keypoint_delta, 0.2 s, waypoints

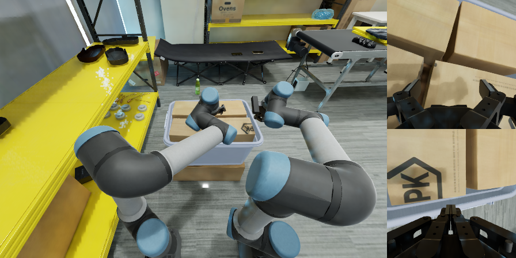R 365 629 704, -4 91 42, 4 -42 91, 1. L 109 625 713, 16 85 51, 95 -28 17, 85. Camera 1240, -1 72 69, 100 2 0

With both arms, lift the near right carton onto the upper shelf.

R491505498496498505496502497 L499500500505499500496501499
